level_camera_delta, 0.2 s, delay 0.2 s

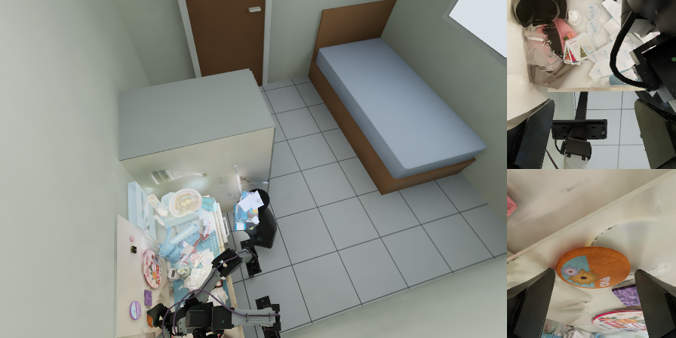R -479 1380 7, -94 21 -26, -31 -82 48, 86. L -204 1265 -11, -46 87 -14, -26 2 96, 87. Camera 1583, 0 85 52, 100 0 0

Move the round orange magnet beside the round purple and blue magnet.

R499502498501499500501 L500500500
